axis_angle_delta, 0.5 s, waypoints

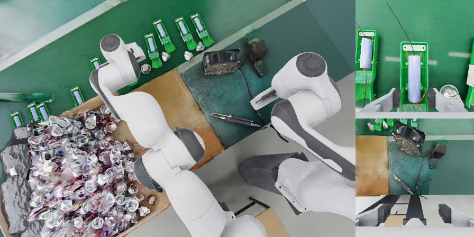R 325 -205 296, -3 0 -100, -1 -100 0, 78. L 769 185 43, 3 0 -100, -7 -100 0, 39. Camera 295 186 1248, 13 -7 -99, -51 -86 -1

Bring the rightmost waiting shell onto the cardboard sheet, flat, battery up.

right gripper: 7.8
left position: -6.6 -5.0 4.6; rotation: -0.05 0.20 0.98 8.9; gripper: 3.3
